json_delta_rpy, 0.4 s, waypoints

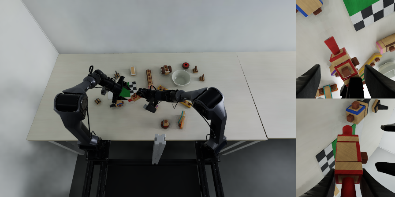R 317 76 99, 36 76 -55, -7 61 79, 31. L 308 158 118, 9 -55 -83, 92 -26 28, 59. Camera -170 16 934, 48 1 -88, 2 -100 0

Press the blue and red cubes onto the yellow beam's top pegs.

{"right": {"grip": 0.00}, "left": {"position": {"x": -6.2, "y": 31.7, "z": -9.8}, "rotation": {"roll": 15.9, "pitch": -17.2, "yaw": -37.3}, "grip": 0.54}}
